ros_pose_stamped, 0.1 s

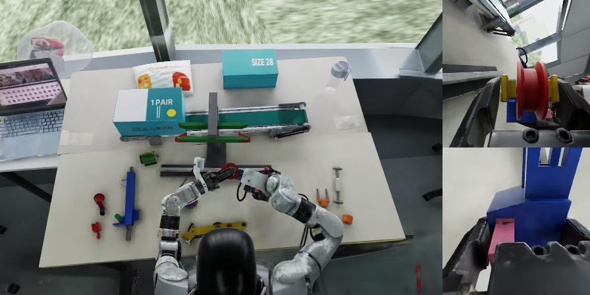R 317 -110 68, 33 26 -91, 91 -35 24, 60. L 363 -20 107, 47 -88 -8, -35 -27 90, 50. Camera -30 8 1063, 45 0 -90, -3 -100 -2
right_pose: {position: {x: 0.3170, y: -0.1095, z: 0.0679}, orientation: {x: -0.792, y: -0.572, z: -0.215, w: 0.006}}
right_gripper: {position: 0.0600}
left_pose: {position: {x: 0.3627, y: -0.0205, z: 0.1070}, orientation: {x: 0.734, y: 0.017, z: 0.308, w: 0.605}}
left_gripper: {position: 0.0498}

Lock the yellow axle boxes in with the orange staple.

right_pose: {position: {x: 0.3170, y: -0.1075, z: 0.0685}, orientation: {x: -0.789, y: -0.576, z: -0.216, w: 0.009}}
right_gripper: {position: 0.0200}
left_pose: {position: {x: 0.3621, y: -0.0165, z: 0.1067}, orientation: {x: 0.743, y: 0.005, z: 0.292, w: 0.602}}
left_gripper: {position: 0.0069}
